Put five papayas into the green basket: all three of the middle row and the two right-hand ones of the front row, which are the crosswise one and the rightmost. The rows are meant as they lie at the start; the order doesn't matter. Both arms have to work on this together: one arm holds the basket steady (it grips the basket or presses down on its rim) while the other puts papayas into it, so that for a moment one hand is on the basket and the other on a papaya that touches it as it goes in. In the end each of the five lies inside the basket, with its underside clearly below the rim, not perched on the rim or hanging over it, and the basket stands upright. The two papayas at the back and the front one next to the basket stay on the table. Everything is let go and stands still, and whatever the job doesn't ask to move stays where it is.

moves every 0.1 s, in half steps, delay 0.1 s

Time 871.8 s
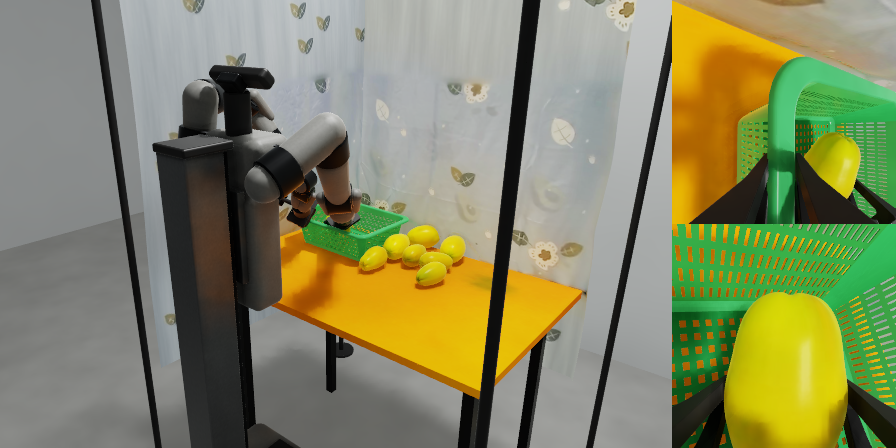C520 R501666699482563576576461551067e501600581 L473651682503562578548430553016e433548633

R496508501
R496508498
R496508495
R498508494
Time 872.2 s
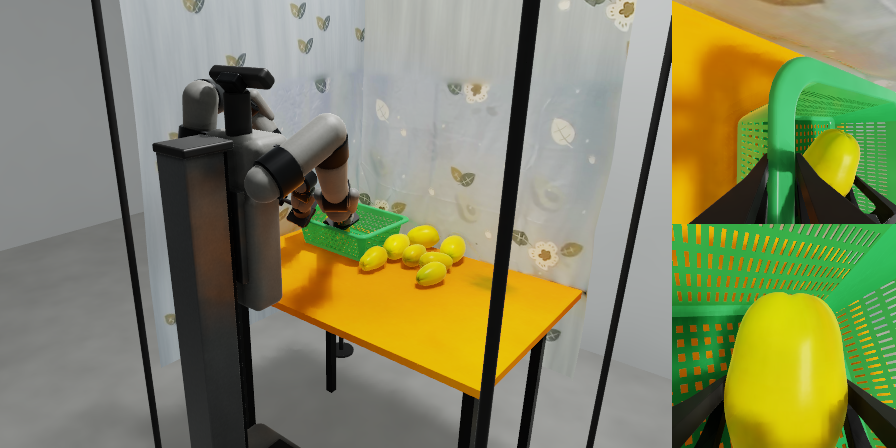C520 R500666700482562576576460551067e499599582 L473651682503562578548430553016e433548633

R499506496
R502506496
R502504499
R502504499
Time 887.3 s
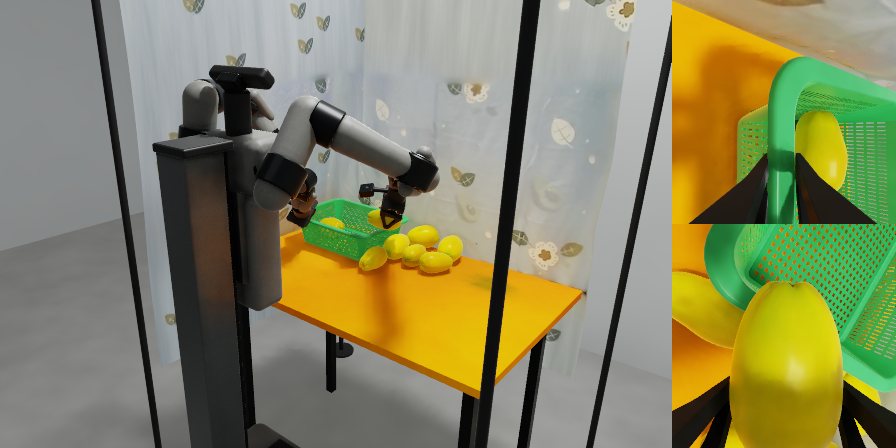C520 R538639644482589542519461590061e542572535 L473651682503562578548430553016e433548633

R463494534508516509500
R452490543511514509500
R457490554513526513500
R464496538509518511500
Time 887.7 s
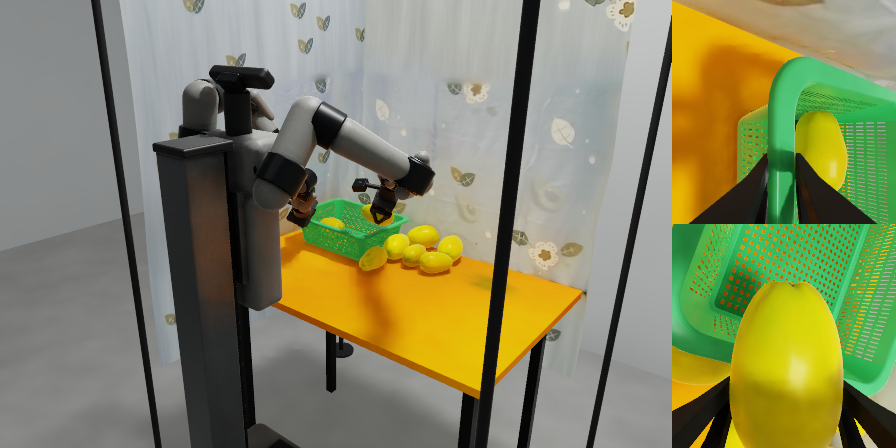C520 R534638651484586549533458584061e542575538 L473651682503562578548430553016e433548633

R456494544509516511500
R463496559512526511500
R466498544511518509500
R463512544509516511500
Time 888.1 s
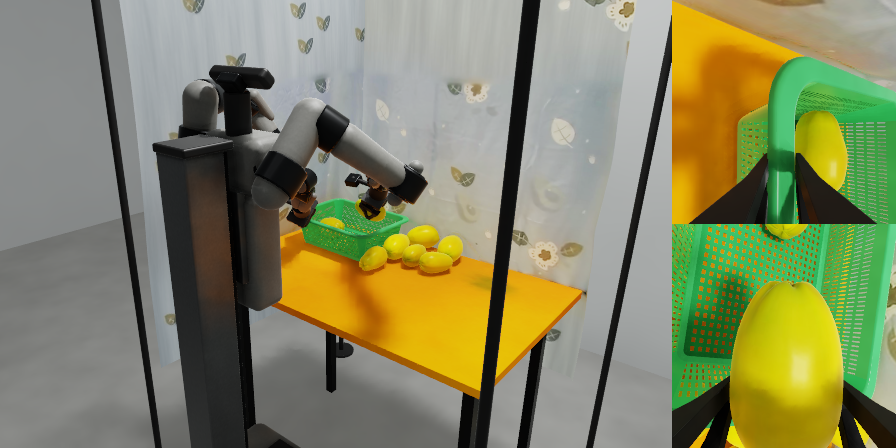C520 R526638662488580559551454573061e538582546 L473651682503562578548430553016e433548633

R477520553510528512500
R476516540509520511500
R468522540509516511500
R481534549512526511500
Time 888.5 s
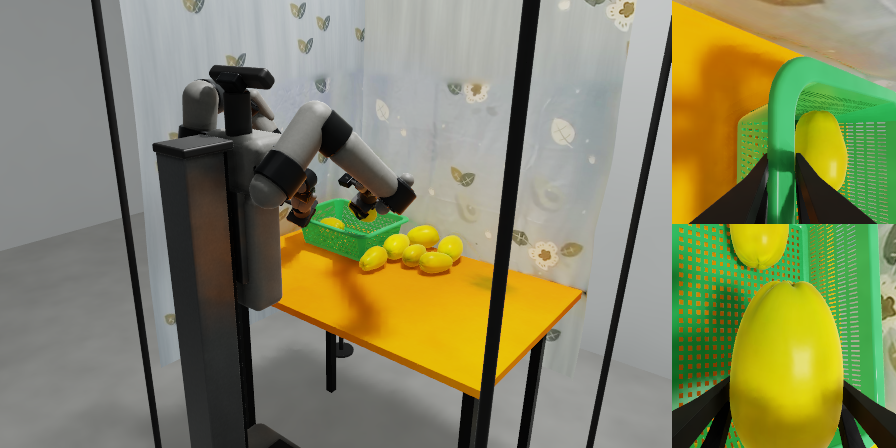C520 R522641670492576565564454562061e533590552 L473651682503562578548430553016e433548633

R486530540508520509500
R474538535508516509500
R490542545511524509500
R492536538511520509500
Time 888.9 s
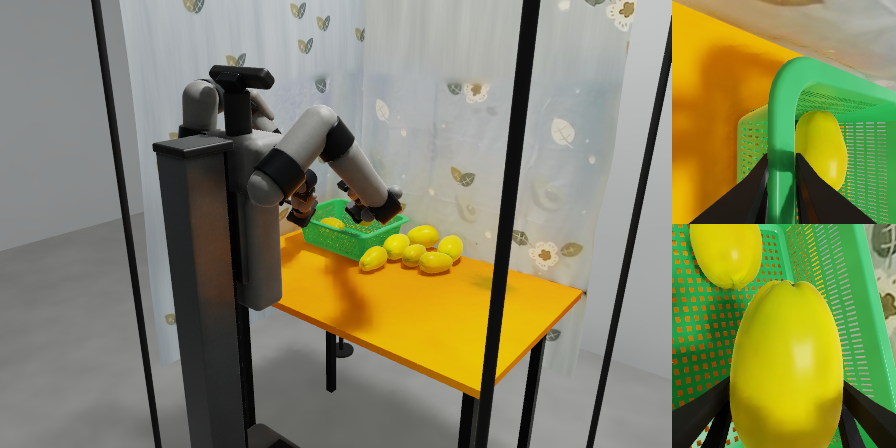C520 R522648678499571571576454547061e525598558 L473651682503562578548430553016e433548633

R483542535509518511500
R490540547512522508500
R492536543509520508500
R481532534508514509500
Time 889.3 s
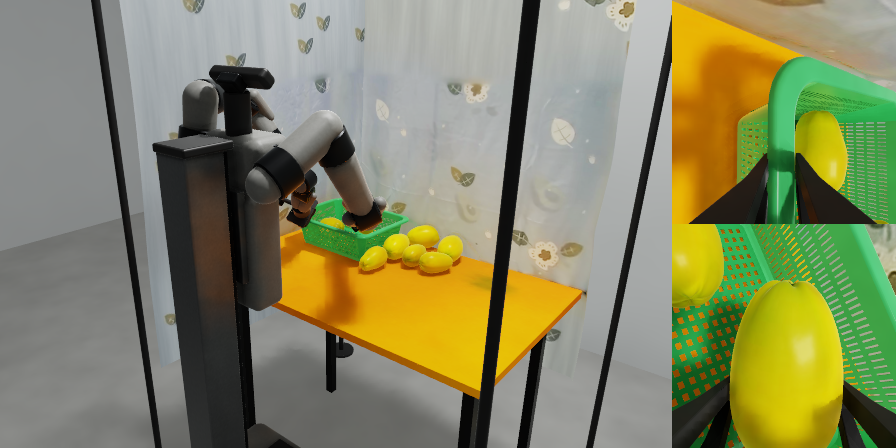C520 R522658685507567574585457531061e516605566 L473651682503562578548430553016e433548633

R490522532508512506500
R496518529507510505500
R492514525507508505500
R491504518505504503500
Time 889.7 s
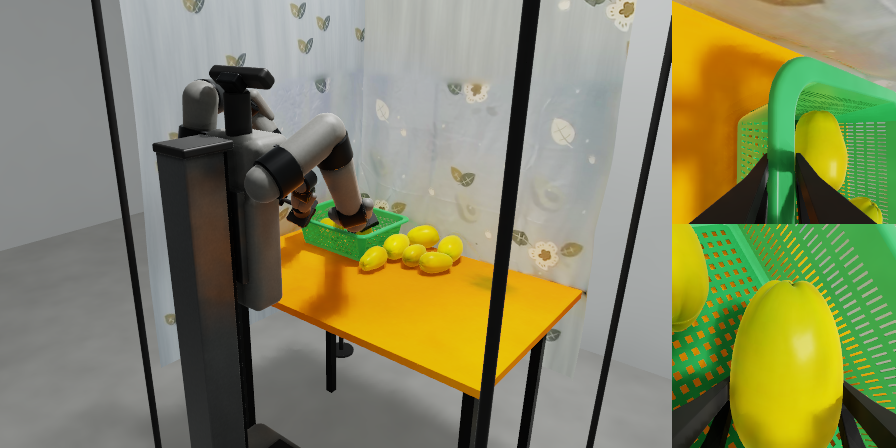C520 R522664690511564576589460521061e508605572 L473651682503562578548430553016e433548633

R493504514504504502500
R499504514
R497506513504504502500
R496502514
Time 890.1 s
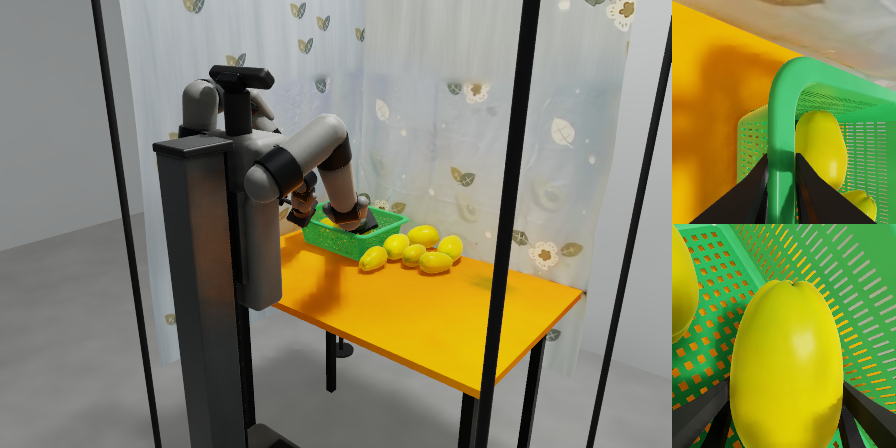C520 R522667692513563577590461517061e505604576 L473651682503562578548430553016e433548633

R496504514503504500500
R496506511
R495506507501502502500
R494504502500500503515
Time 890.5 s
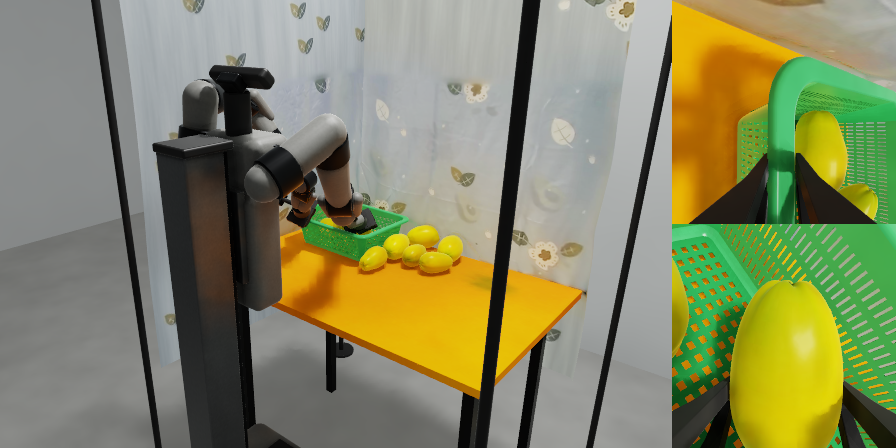C520 R522667695515561578591461514061e502602579 L473651682503562578548430553016e433548633

R497504500500500500515
R497504500500500500510
hold
hold
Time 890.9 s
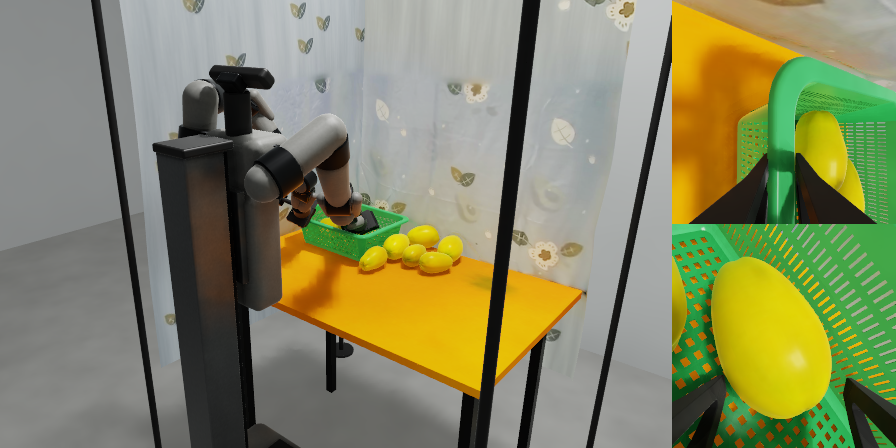C520 R522668695515562577591461514074e501601580 L473651682503562578548430553016e433548633

R497496503
hold
hold
hold
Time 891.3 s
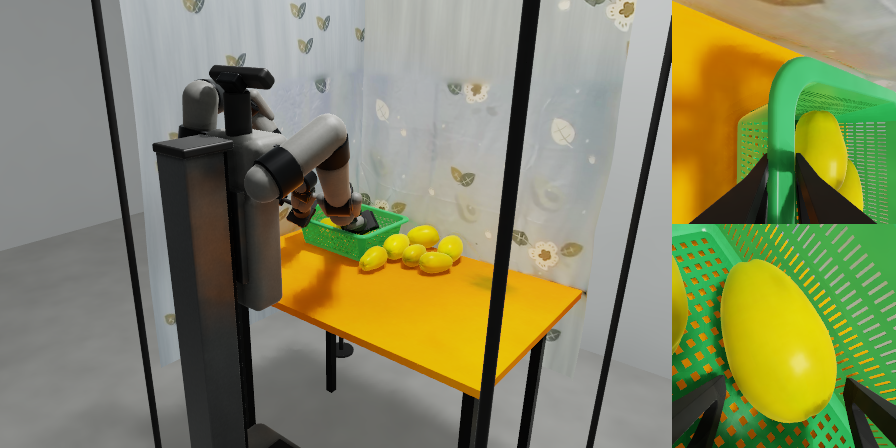C520 R522668695515562577591461513074e502602579 L473651682503562578548430553016e433548633

hold
R504484486
R505466472
R526452450494492492500
R547444435488486486500
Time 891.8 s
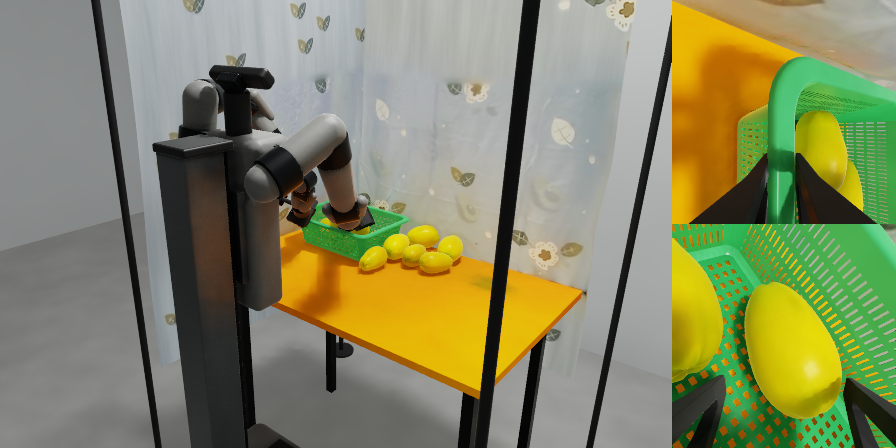C520 R519662692512561578591461516074e507604574 L473651682503562578548430553016e433548633

R547442435483478483511
R548438442482474481511
R552440446483472480507
R554442450483472480500
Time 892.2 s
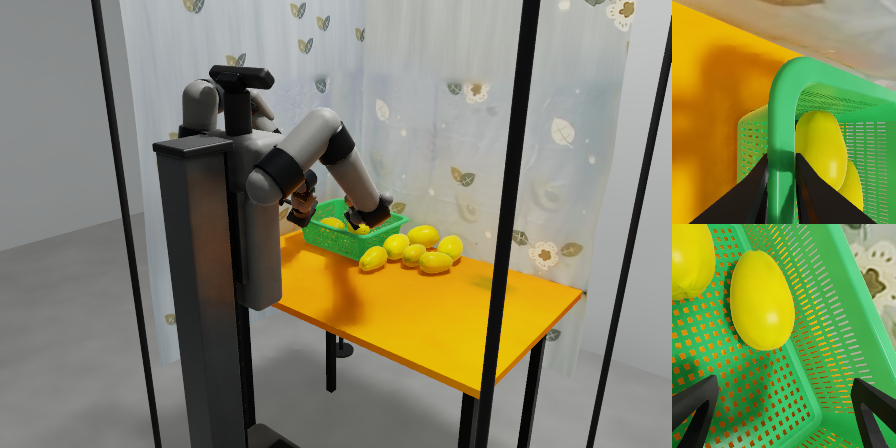C520 R526651681507567574582453534083e523600561 L473651682503562578548430553016e433548633

R556452448481474480500
R554454450481474480500
R553458451483472480500
R554464450483472480500
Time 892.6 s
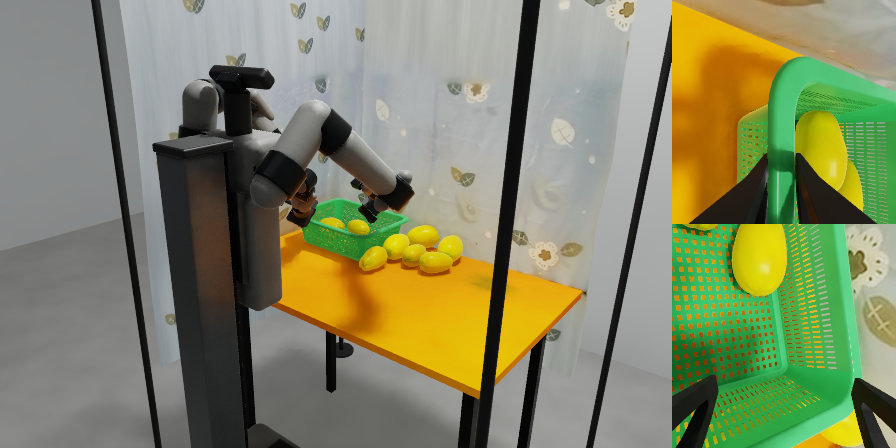C520 R535642671503575566567449555084e533587553 L473651682503562578548430553016e433548633

R539480465488484486500
R537486464488484486500
R537488456486474483500
R552492444483470480500
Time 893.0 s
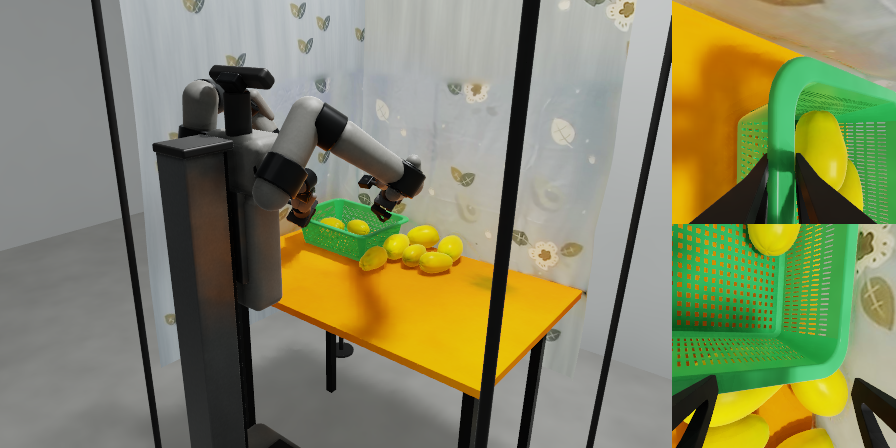C520 R542639663501580560551449569084e538578547 L473651682503562578548430553016e433548633

R568492441482474478500
R562504438481474480500
R560512437481474480500
R539508460488486486500
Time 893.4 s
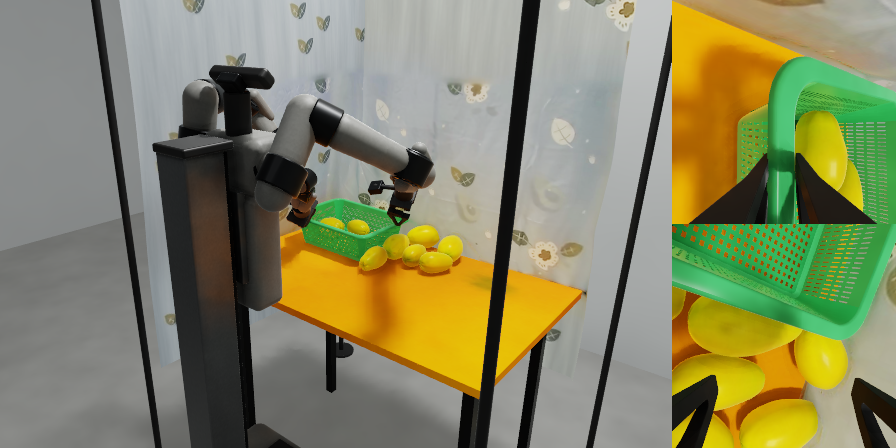C520 R552639652501586551528451582084e541570541 L473651682503562578548430553016e433548633

R538512461488486486500
R543518451486478483500
R535514461488486489500
R545518454487488487500
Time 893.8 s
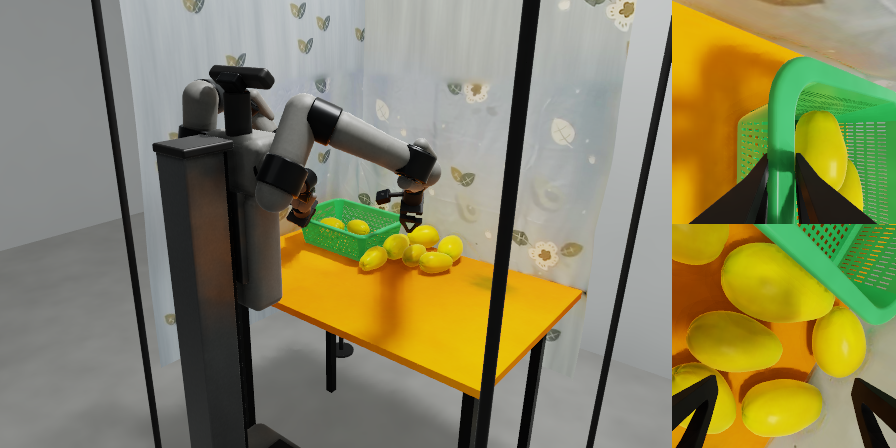C520 R558642645503589545512455588084e542568538 L473651682503562578548430553016e433548633

R540524451484478484500
R535522458487484487500
R537524456487488487500
R534526459488486486500
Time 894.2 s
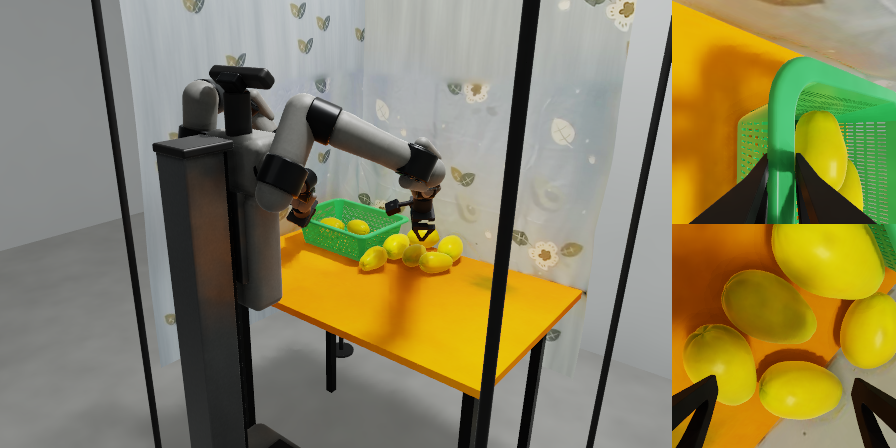C520 R565646637505592539498461592084e542567536 L473651682503562578548430553016e433548633

R532528460488486489500
R528518471492490491500
R523512481495494494500
R516514482496494495500
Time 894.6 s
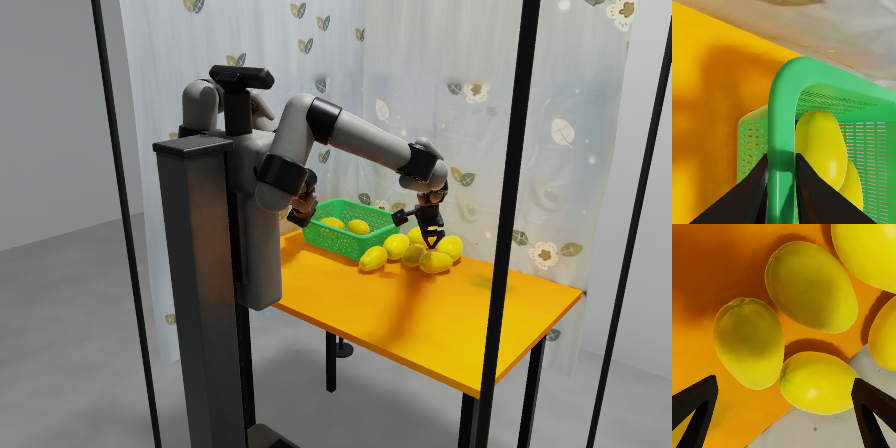C520 R570650631509594534487467594084e542567536 L473651682503562578548430553016e433548633

R519516482496494495500
R511514485496494495500
R513510487
R509508489497498497500
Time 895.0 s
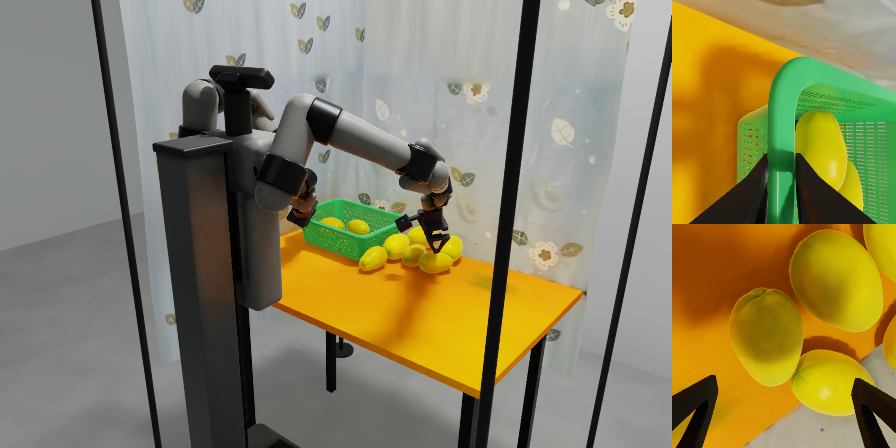C520 R572652629510594532482470594084e542567536 L473651682503562578548430553016e433548633

R511510488497496497500
R510512487
R508510488496498498500
R506506492
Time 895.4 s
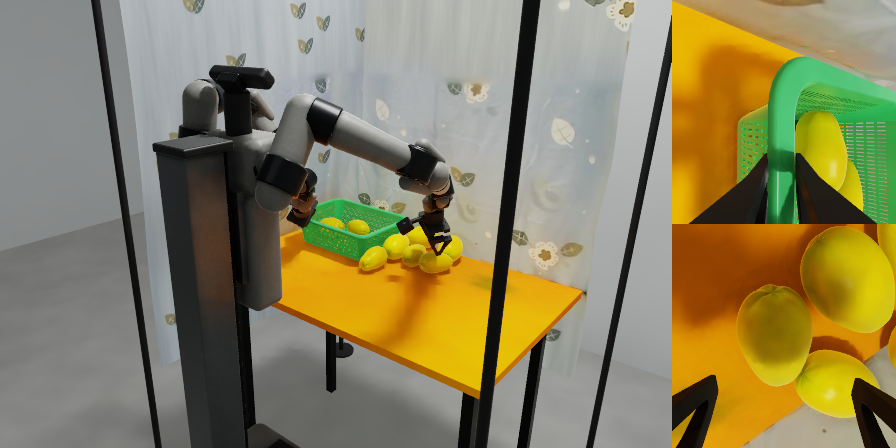C520 R573654627511594532480471593084e542568536 L473651682503562578548430553016e433548633

R506504495
R505502496
R503500497
R503502497
R503502497
R503500497
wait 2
R504522507496500498500
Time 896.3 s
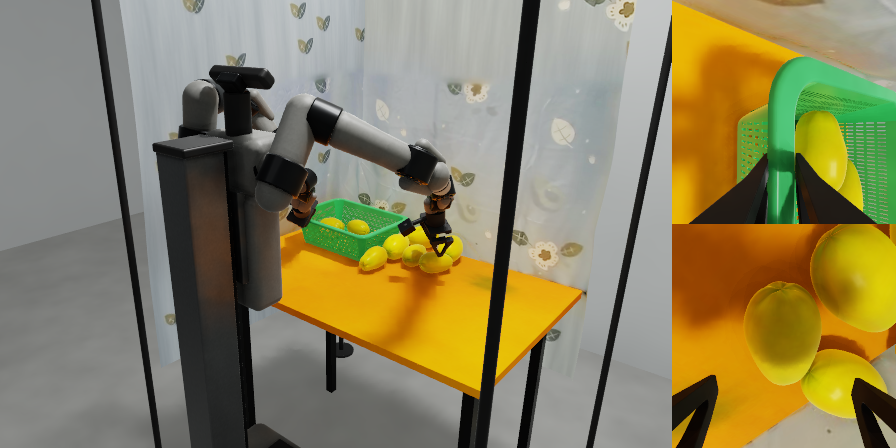C520 R574654626511594531479472594084e542568536 L473651682503562578548430553016e433548633

R506542513493500498500
R496536514
R492532515
R502528514
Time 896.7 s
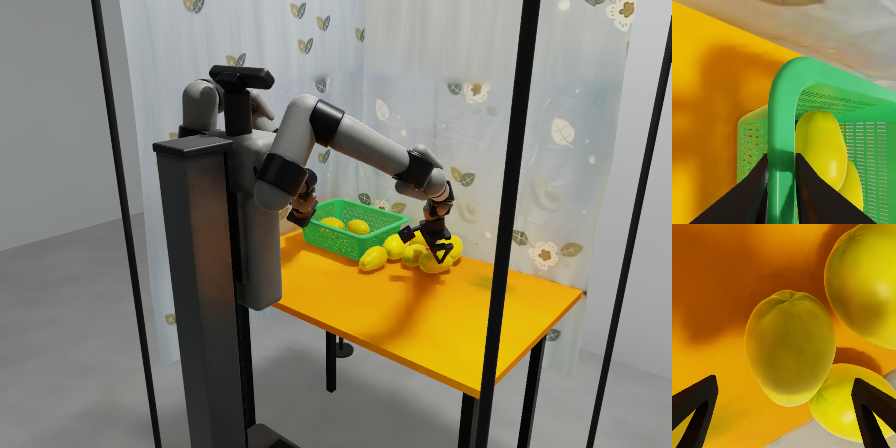C520 R575661627512596527479476595084e541572540 L473651682503562578548430553016e433548633

R505528512
R496524511
R496518511
R499512511
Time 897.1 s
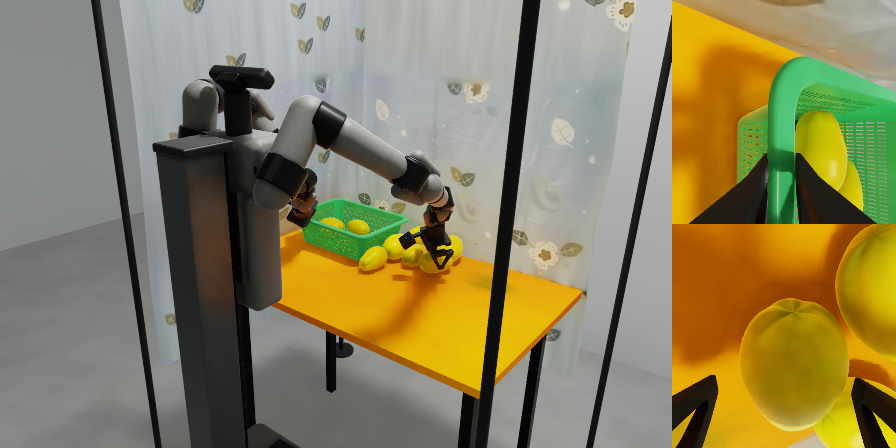C520 R576666629512596526479477595084e540576544 L473651682503562578548430553016e433548633

R501512510
R501512510
R499508508
R498508510
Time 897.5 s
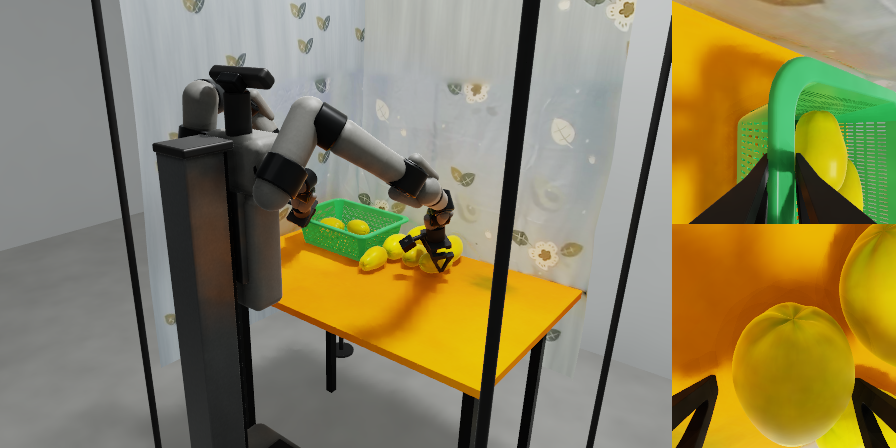C520 R576669629513596526479477595084e539578546 L473651682503562578548430553016e433548633

R499508508
R498506507
R498502507503500500495
R499498506503500500495
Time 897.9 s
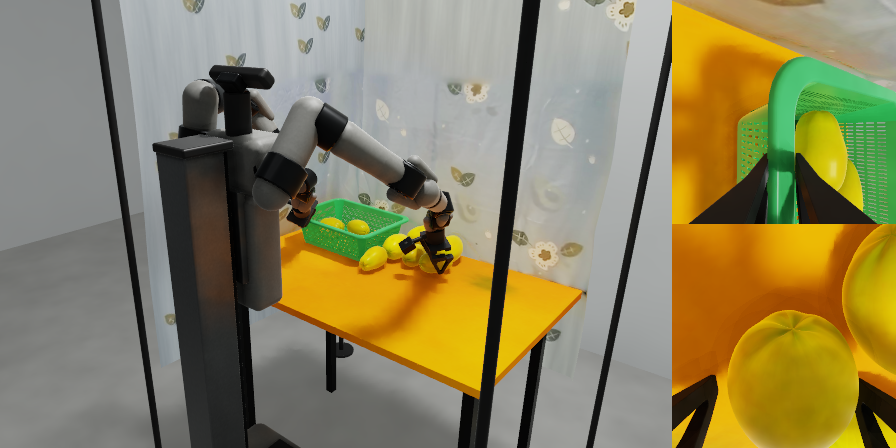C520 R576671630512596526479477595083e538579547 L473651682503562578548430553016e433548633

R499498506503500500490
R501498504503500500490
R501498504503500500490
R501498504501500502490
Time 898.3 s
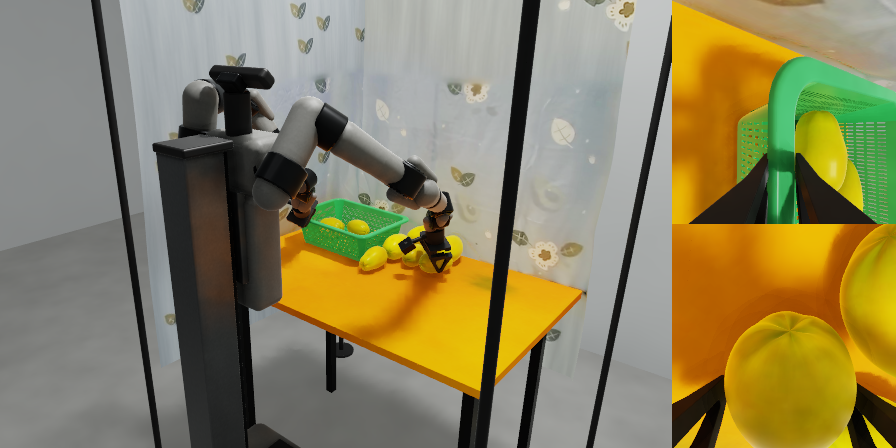C520 R576671630513596527479476595070e538579547 L473651682503562578548430553016e433548633

R500500503500500500490
R498500501500500500490
R497500500500500500490
R500500500500500500495
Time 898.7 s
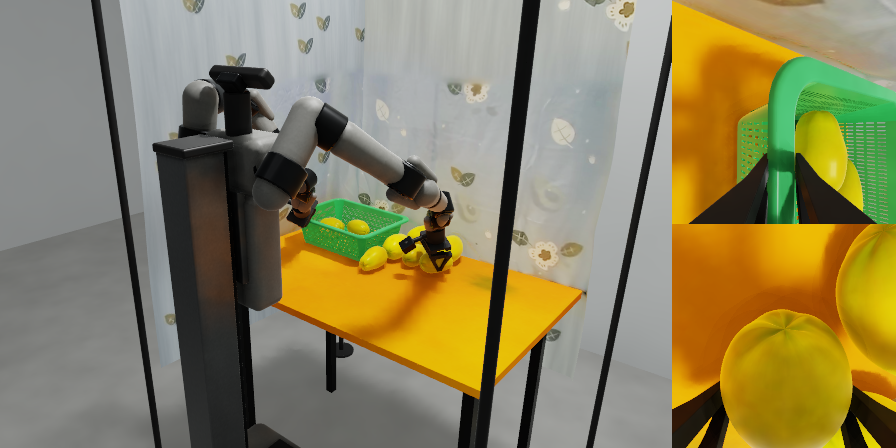C520 R576670631512595527479476595063e538579548 L473651682503562578548430553016e433548633

R497500503500500500495
R500500500500500500495
R502500499500500500505
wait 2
R495478497
R491454492
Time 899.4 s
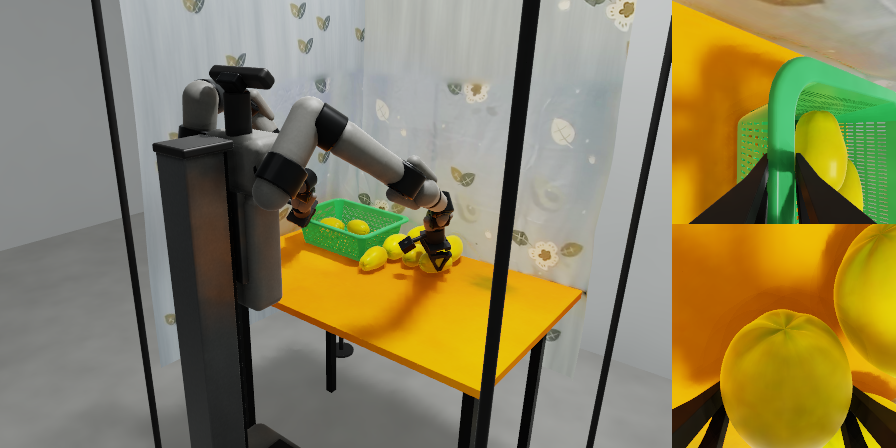C520 R575670631512595527478475594063e538578547 L473651682503562578548430553016e433548633

R484424503503508503500
R491398518507518502500
R476392540509522505500
R464400554511526507500
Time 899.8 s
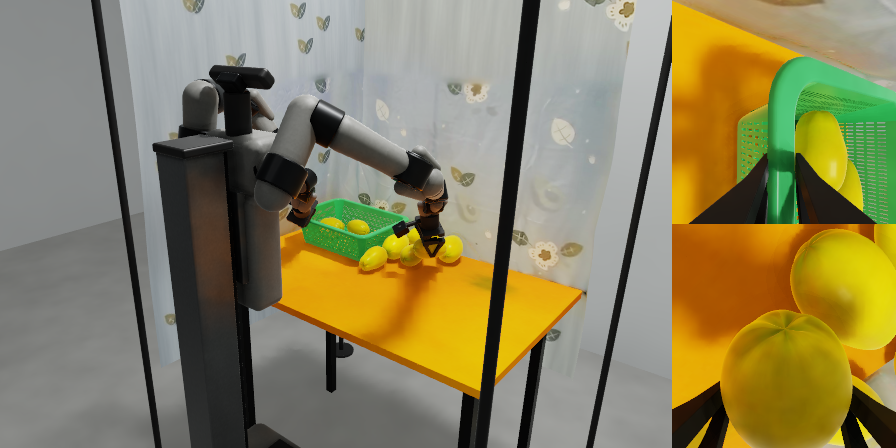C520 R571659632510595529484473595063e541572541 L473651682503562578548430553016e433548633

R453420565512530511500
R441432576513528513500
R444456573509524511500
R445466572511520509500
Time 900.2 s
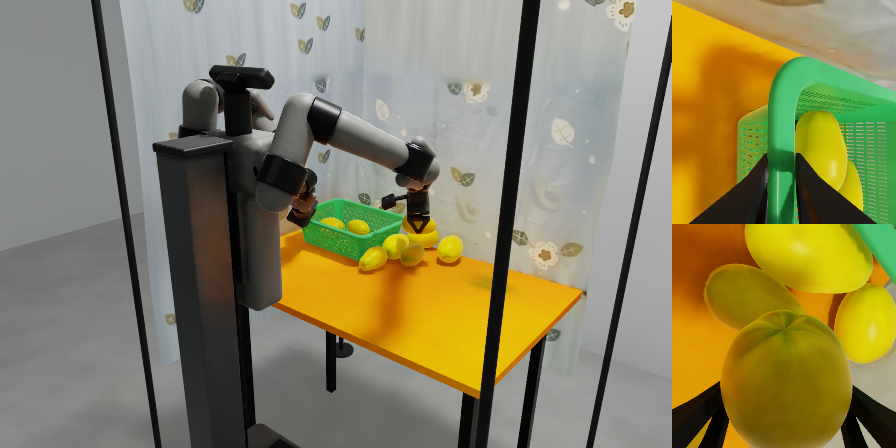C520 R562643645511593534509465593063e541568542 L473651682503562578548430553016e433548633

R453472565511520509500
R466480544508512506500
R463486546506512508500
R458492553508518509500
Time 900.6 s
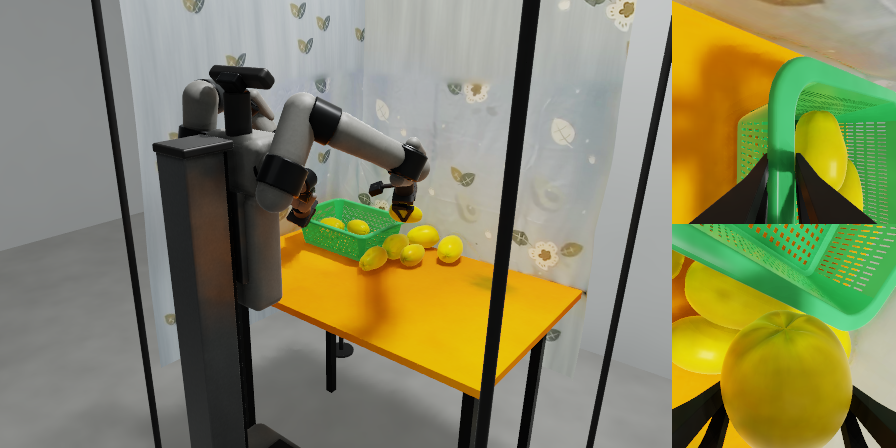C520 R554638656511592539522460589063e538570550 L473651682503562578548430553016e433548633

R449494564511522509500
R459496545506512508500
R465502545506512508500
R470504551509520508500
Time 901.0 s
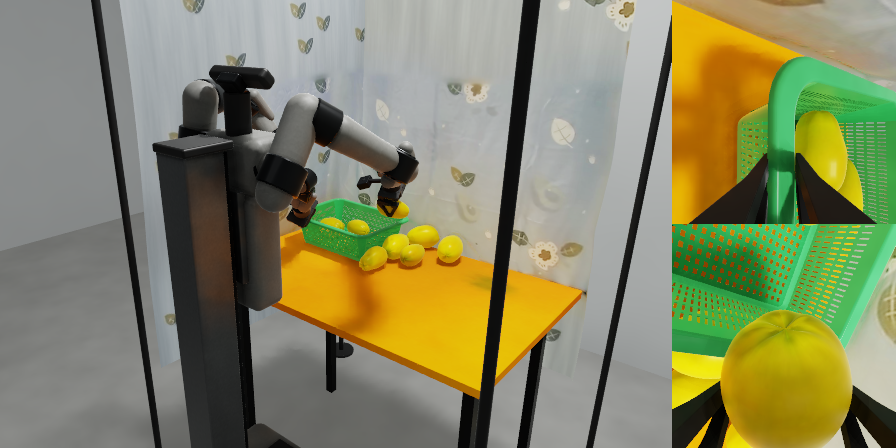C520 R545637666510590542533457584063e534574557 L473651682503562578548430553016e433548633

R459508560511524509500
R457506546506512508500
R465516542508512506500
R478532542509520505500
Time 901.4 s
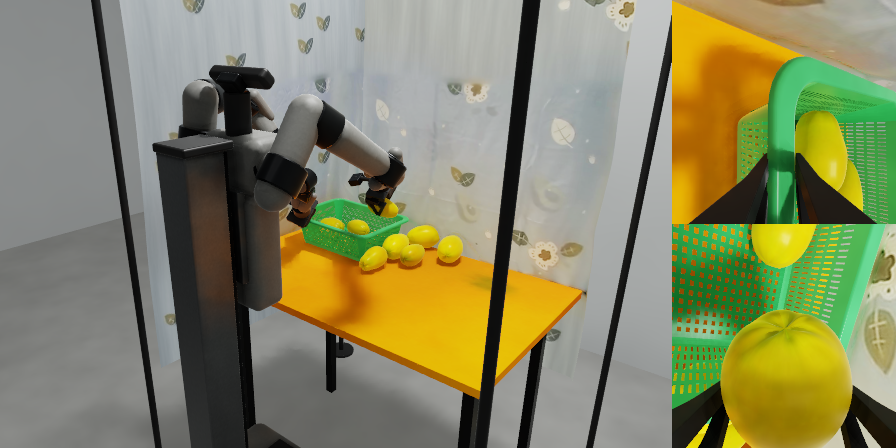C520 R537639676510589545546456577063e528578566 L473651682503562578548430553016e433548633

R471550543509522508500
R465532529505510506500
R482534515505510506500
R504550507507516505500
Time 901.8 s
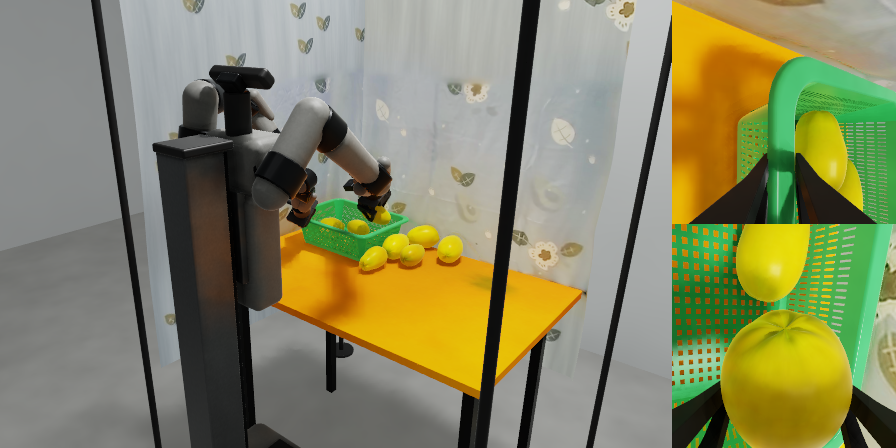C520 R532647682511587548556454569063e521585572 L473651682503562578548430553016e433548633

R509572498505518506500
R499554493501510504500
R500532503503508503500
R503520513507508502500
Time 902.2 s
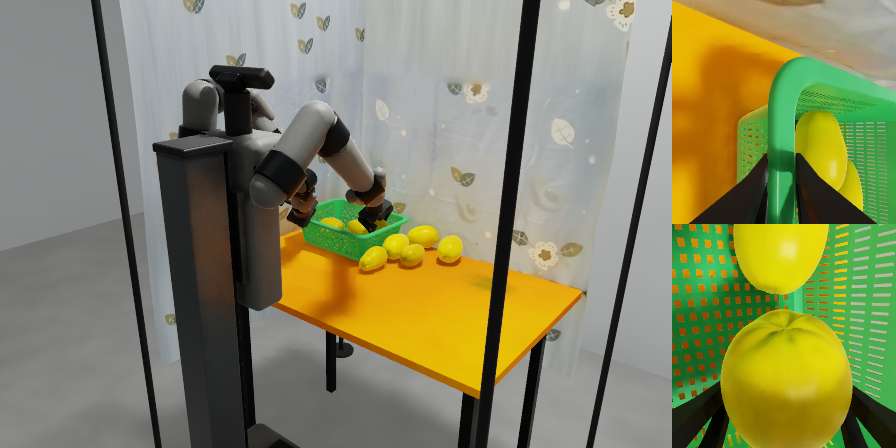C520 R535659680514587548565455562063e517590573 L473651682503562578548430553016e433548633

R501528510507506502500
R497536500503504503500
R500522500
R502510506
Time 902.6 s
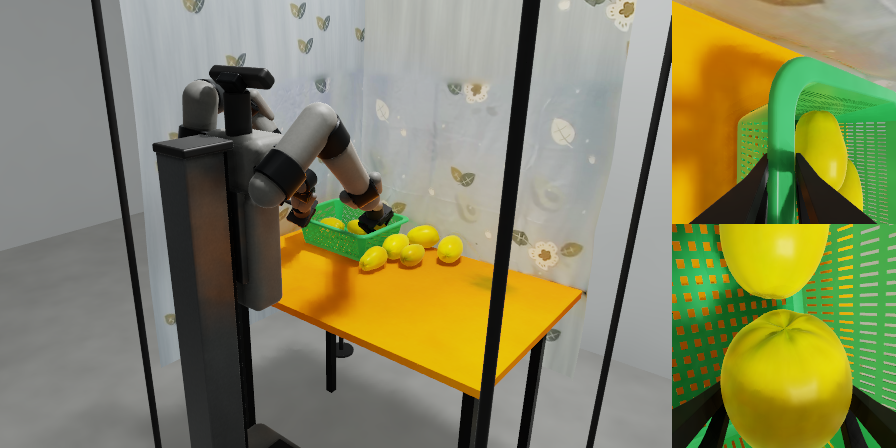C520 R535664681514585550568455558063e514592575 L473651682503562578548430553016e433548633

R502506509
R502508506
R501510504
R501512504
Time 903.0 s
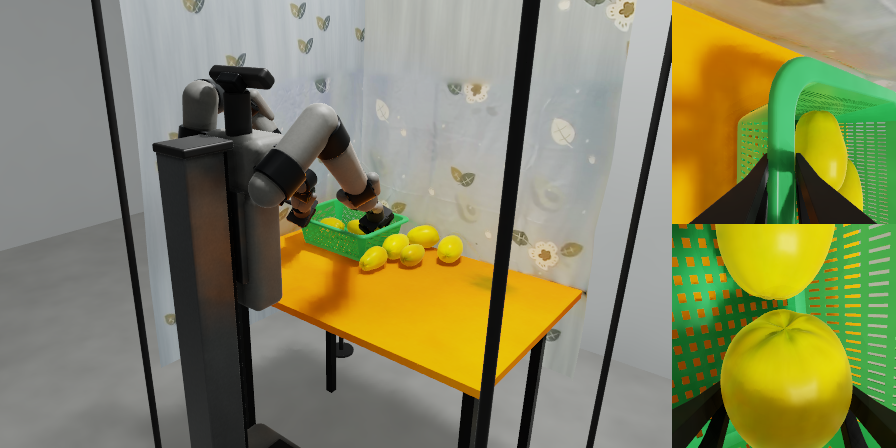C520 R536666682515585551568454557063e512592577 L473651682503562578548430553016e433548633

R501512504
R499508506
R498506501500502500515
R497506497500502500515
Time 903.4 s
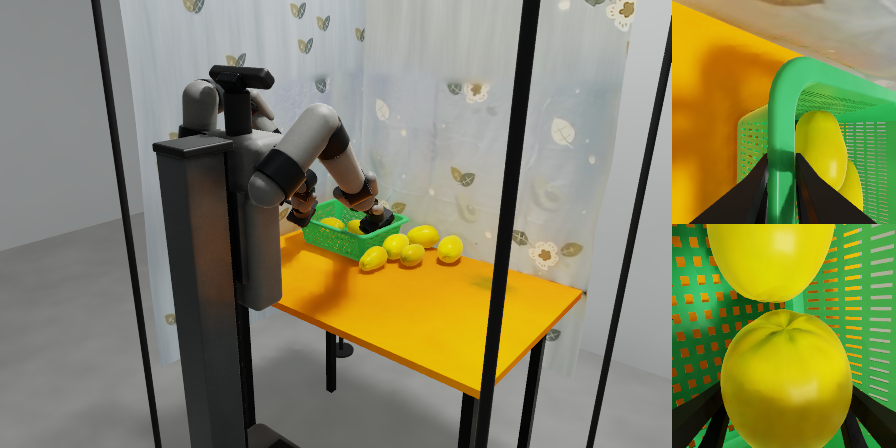C520 R536667683515585551568453557063e511592578 L473651682503562578548430553016e433548633

R499506498500500500510
hold
hold
hold
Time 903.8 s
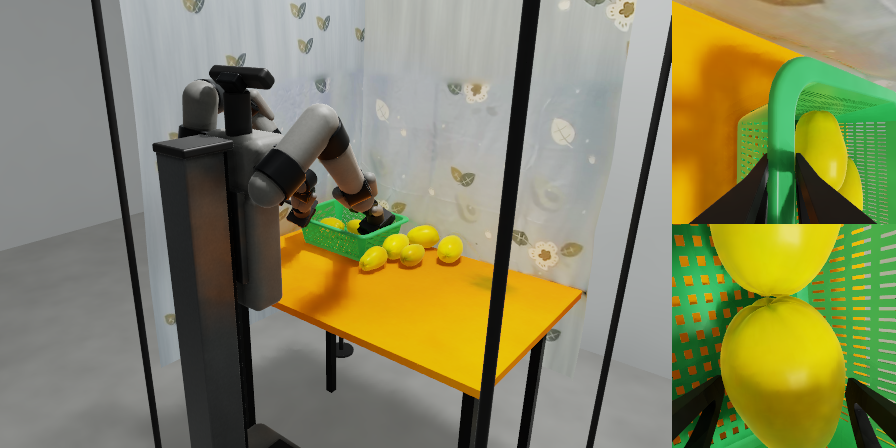C520 R536668683515585551568454557076e511592578 L473651682503562578548430553016e433548633

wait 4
R498480491
R496460483
R503440469504508507500
R517430457504520515500
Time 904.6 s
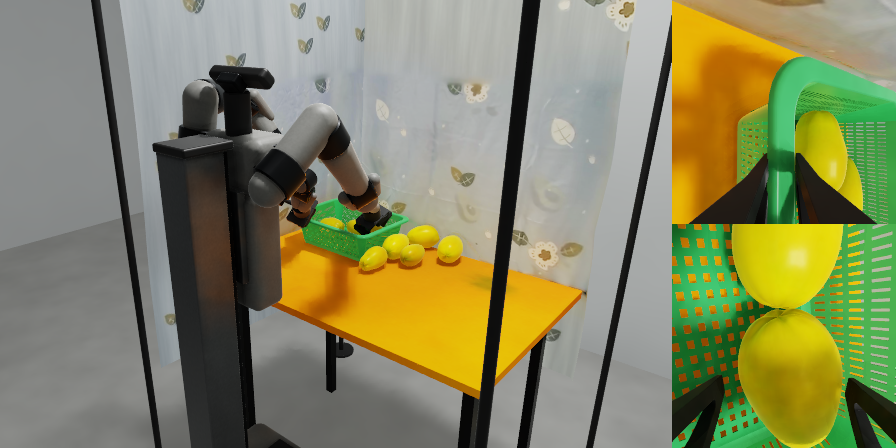C520 R533663682514584553569454556076e515593574 L473651682503562578548430553016e433548633

R517438449504524517509
R512448449505524522509
R517454449508526522505
R526468444506530523500
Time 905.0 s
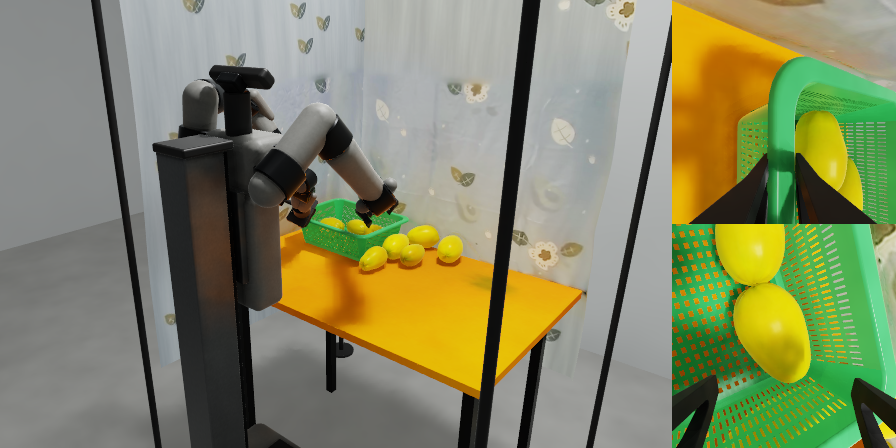C520 R535648674511583555582461542084e524595563 L473651682503562578548430553016e433548633

R525480443508528525500
R521484444508526525500
R522490442506528526500
R522494442506528526500
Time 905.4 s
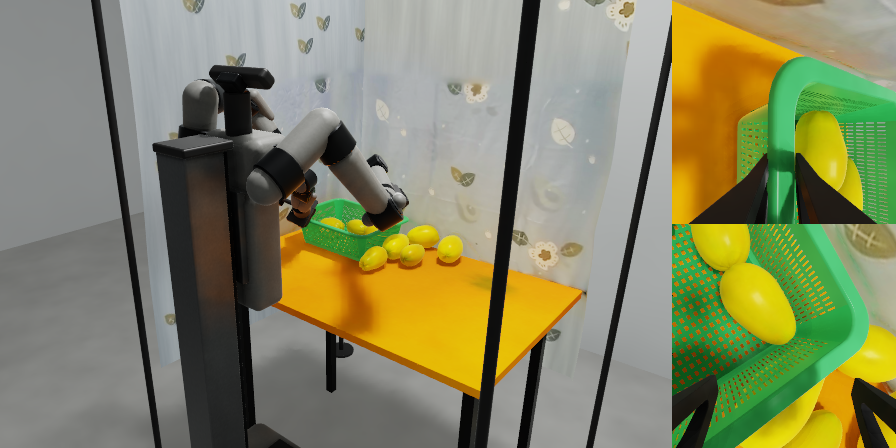C520 R541642664509580559594474521084e528602553 L473651682503562578548430553016e433548633

R522498442508526525500
R521504444508526525500
R519512442506526526500
R517514442506526526500
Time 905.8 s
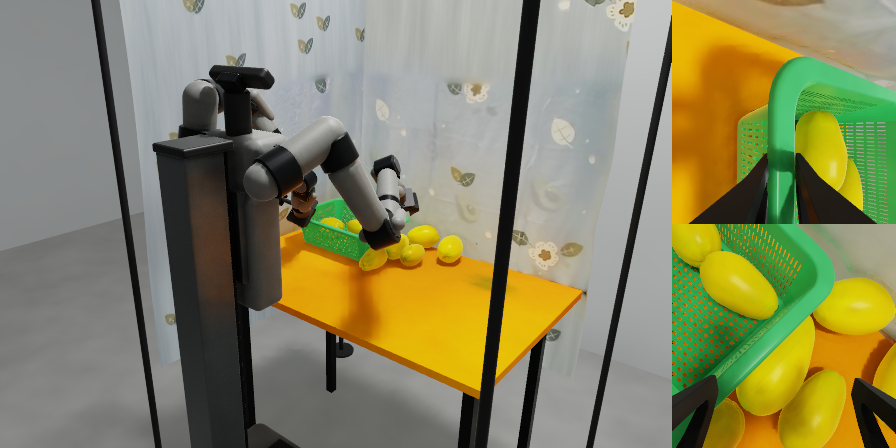C520 R548639653508578563599490500084e525611546 L473651682503562578548430553016e433548633

R514520444508526525500
R512528446509526526500
R502536449509524526500
R503542451509524526500
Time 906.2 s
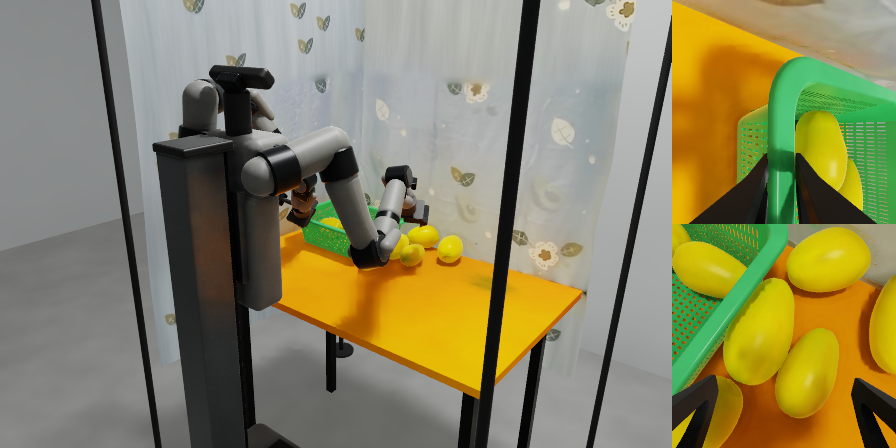C520 R554643642509575566598506479084e518621540 L473651682503562578548430553016e433548633

R500542456508522525500
R498538463508518522500
R493530472507514518500e470522483
R493514485503508510500e488510486
